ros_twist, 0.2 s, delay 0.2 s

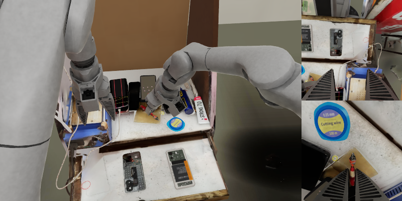R 662 32 75, 32 28 -91, -66 75 0, 15. L 489 201 252, 5 1 -100, -14 99 0, 81. Camera -64 49 906, 69 -2 -73, -5 -100 -2

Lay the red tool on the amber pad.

right_twist: {linear: {x: 0.000, y: 0.003, z: -0.001}, angular: {x: -0.01, y: -0.01, z: 0.02}}
right_gripper: {position: 0.030}
left_twist: {linear: {x: 0.000, y: 0.000, z: 0.000}, angular: {x: 0.00, y: 0.00, z: 0.00}}
left_gripper: {position: 0.081}
